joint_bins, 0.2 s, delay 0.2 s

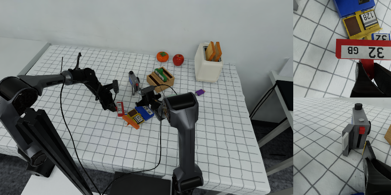R joints 23 119 -47 -16 -45 8, 427 -62 42, 74 54 -41, 59 -81 0, 4. L joints -23 103 -67 -32 55 59, 288 65 79, -8 -43 -90, -90 -35 25, 20. Camera -158 -172 766, 61 9 -78, 16 -99 1

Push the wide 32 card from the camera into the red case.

127 126 130 126 128 129 0 128 128 128 128 128 128 0
